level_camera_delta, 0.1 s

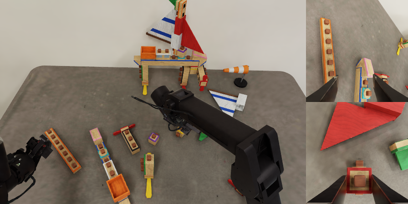R 121 644 438, 30 88 38, 77 1 -64, 31. L -306 535 271, 4 62 78, 66 -61 45, 45. Camera 716, 1 76 65, 100 -1 0

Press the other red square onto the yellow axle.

R502503499502500498469 L500500500500500500501
